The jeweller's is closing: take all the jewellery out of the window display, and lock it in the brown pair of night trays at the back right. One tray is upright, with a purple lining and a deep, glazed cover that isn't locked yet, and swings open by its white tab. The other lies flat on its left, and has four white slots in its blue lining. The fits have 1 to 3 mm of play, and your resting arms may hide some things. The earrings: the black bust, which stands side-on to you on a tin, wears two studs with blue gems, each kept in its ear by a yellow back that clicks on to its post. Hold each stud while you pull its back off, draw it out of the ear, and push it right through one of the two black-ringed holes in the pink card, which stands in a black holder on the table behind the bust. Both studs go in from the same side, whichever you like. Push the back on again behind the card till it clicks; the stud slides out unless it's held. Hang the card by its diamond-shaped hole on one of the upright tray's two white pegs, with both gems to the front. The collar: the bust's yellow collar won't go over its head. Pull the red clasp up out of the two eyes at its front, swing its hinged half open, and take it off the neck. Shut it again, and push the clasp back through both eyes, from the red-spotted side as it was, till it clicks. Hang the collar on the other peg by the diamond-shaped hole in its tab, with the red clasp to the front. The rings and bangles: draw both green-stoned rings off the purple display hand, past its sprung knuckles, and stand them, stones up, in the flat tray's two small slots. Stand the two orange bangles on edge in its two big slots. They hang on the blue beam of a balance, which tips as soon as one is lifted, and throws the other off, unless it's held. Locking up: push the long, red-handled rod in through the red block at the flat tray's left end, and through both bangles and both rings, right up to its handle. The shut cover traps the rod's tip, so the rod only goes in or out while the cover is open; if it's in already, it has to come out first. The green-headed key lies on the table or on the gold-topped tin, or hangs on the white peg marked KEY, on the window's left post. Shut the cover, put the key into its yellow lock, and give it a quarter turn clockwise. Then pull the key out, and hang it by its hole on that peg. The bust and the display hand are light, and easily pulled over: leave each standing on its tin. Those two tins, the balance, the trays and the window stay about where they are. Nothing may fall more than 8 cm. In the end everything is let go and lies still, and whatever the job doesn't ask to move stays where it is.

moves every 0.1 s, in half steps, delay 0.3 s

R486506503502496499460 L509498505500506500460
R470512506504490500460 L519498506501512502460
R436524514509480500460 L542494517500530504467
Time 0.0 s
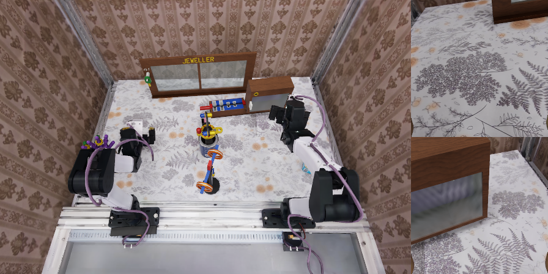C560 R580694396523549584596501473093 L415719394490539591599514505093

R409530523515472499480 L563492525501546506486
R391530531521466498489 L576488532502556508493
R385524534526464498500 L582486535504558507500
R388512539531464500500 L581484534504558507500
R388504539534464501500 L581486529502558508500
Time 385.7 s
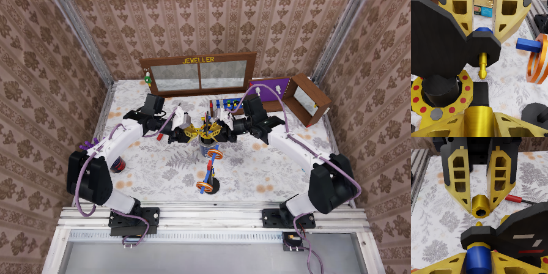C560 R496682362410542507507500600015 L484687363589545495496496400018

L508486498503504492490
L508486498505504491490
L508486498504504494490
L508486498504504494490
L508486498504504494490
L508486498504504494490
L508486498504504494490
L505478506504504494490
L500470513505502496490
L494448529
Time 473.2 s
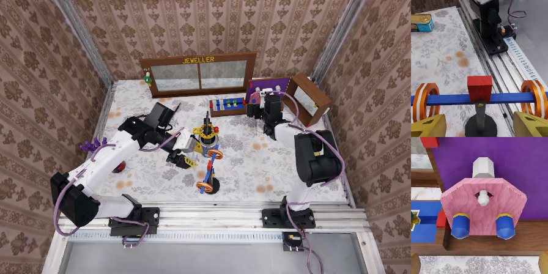C560 R555708415493549587600499509083 L489675331582550471467499405046

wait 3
R496498487502496499460
R488494470500492500460
R475488445500482500471
R462478432502474499491
R455480422500470500500
R460492442497472499500
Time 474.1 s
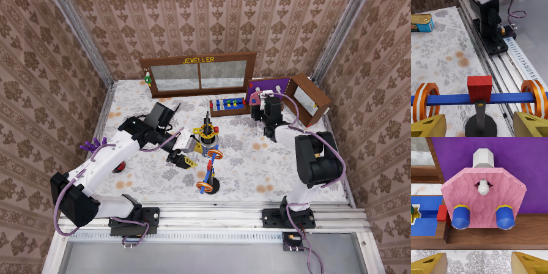C560 R554708412493549587600499509042 L489675331582550471467499405046

R458500438494472496500
R458508429491468495500
R454510416489466496500
R452504412489464496500
R450506411489464496500
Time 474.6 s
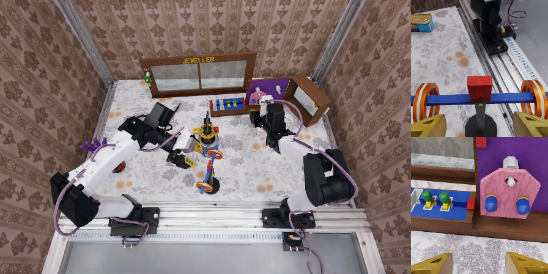C560 R549702401482545588598499520036 L489675331582550471467499405046

R452512412488464495500
R453516409487464495500
R453516409486464494500
R451516406486464494500
R452516403486464494500
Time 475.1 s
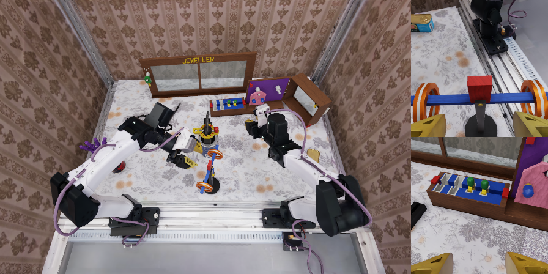C560 R541697386467543584593499537036 L489675331582550471467499405046

R456520401486464494500
R459522402486464494500
R459522402485464492500
R457522403485464492500
R459522402485466492500
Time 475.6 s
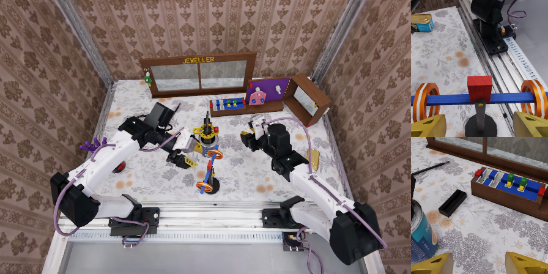C560 R532693370452542577585499553036 L489675331582550471467499405046

R461522403484466490500
R464522404484468490500
R466522408486470489500
R468516409486472489500
R471510414488474490500
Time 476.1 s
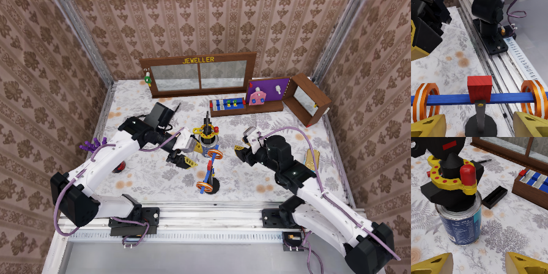C560 R523689352437542565572499570036 L489675331582550471467499405046

R477506422488480490500
R477496426492482493500
R477488426493482495500
R478482433496484495500
R478480437496486495500
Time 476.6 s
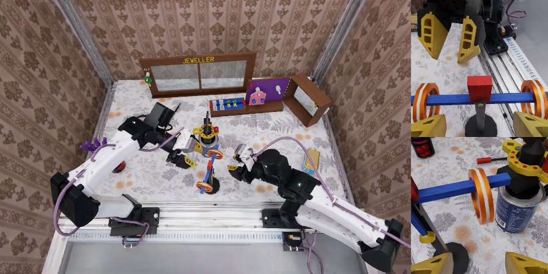C560 R514690333425546548553500584036 L489675331582550471467499405046

R482480446497488495500
R485484456497492495500
R489488468496494493500
R490494476498496492500
R494496483498498492500
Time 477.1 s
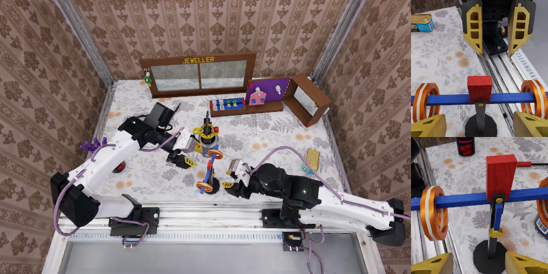C560 R508686317417545534538501592036 L489675331582550471467499405046

R495496485499498494500
R497494488499498494500
R495492489499498494500
R494492487499498494500
R494494487499498494500
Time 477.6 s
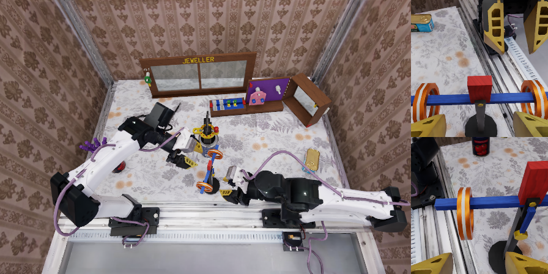C560 R506685312416545529533501594036 L489675331582550471467499405046

R495496489499498494500
R498496496499500494500
R500496500499502494500
R501494502499502494500
R501496502499502494500
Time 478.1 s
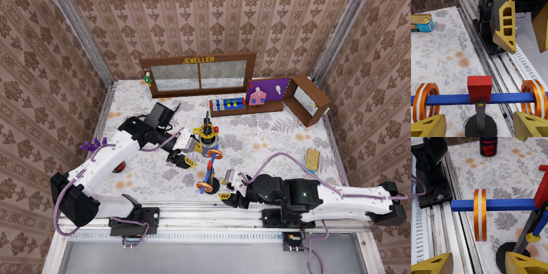C560 R504685308415545526530502595036 L489675331582550471467499405046

R501496502501502493500
R501498502501500493500
R501498502501500493500
R502498504499500494500
R501498502499500494500
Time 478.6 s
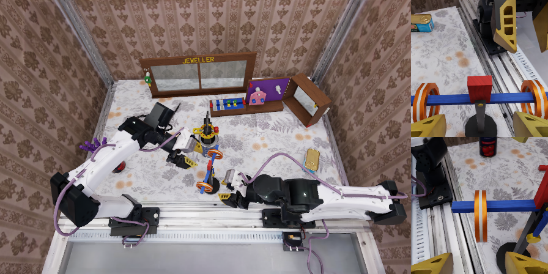C560 R504684308415545527531502595036 L489675331582550471467499405046

R501498502499500494500
R495502504501500493500 L505504497
R491504509501502493500 L512506497
R486508512501502493500 L517510494
R484506512500502496500 L520514495
R481502511 L521516497
R480500510502502499500 L520514499
R483502506 L514508502505496497500
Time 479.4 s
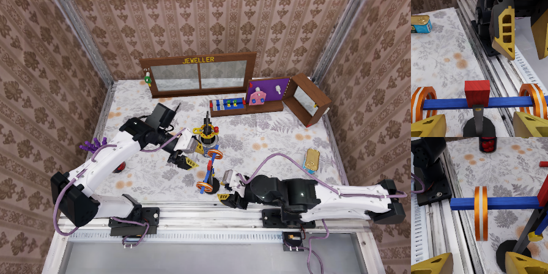C560 R503686309416548527531501595036 L490676330582549470466498406046

R484504508 L515508504505496497500
R483506511 L515506504506496499500
R485506510 L514502502508498498500
R489506510 L510500502506498499500
R494506505 L504502505506498499500
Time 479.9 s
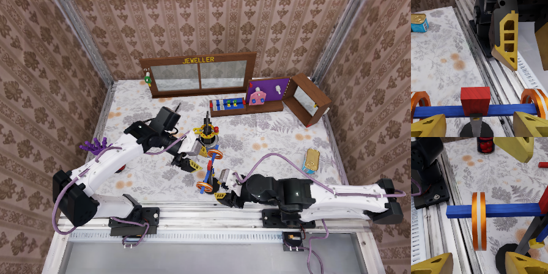C560 R501686310416547528532501595036 L493678329582549469467497406046

R495506504 L504502503506498499500
R495508504 L502502504506498499500
R497508504 L502502504
R497508504 L502502504
R497508504 L502502504
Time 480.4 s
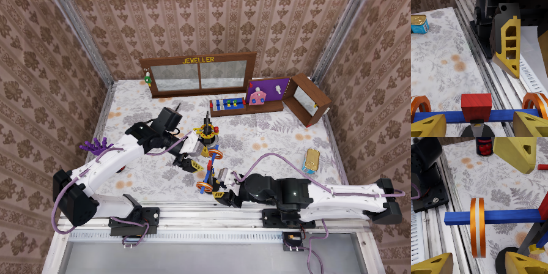C560 R500686310416547528533501594036 L494678329582549470467498406046

R497508504 L502502504
R497508504
R497508504
R497508504
R497508504
R498506501
R497502499
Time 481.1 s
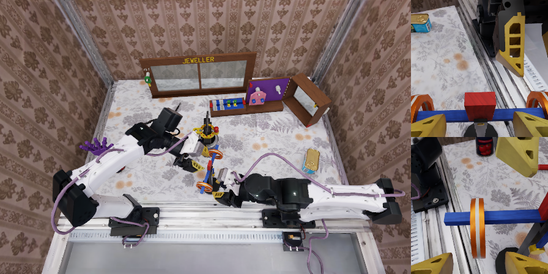C560 R500686310416547529533501594036 L494679330582550471467500406046

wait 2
R496500500 L504502498
R494502501 L505504497
R487506502 L511508495
R483506502 L514508497
R485506501 L514506497
R485508501 L514504502
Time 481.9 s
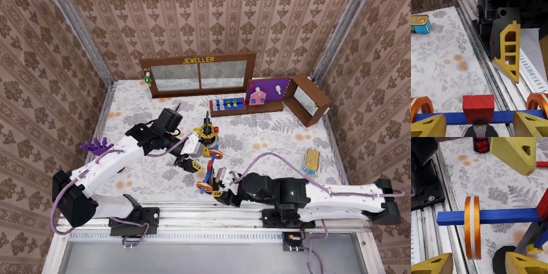C560 R499688312418548530534500594036 L495679329582550471467500406046

R485508501 L514506502
R485510501 L514508502
R487510500 L514508502
R490510498 L513506503
R494508496 L509504505
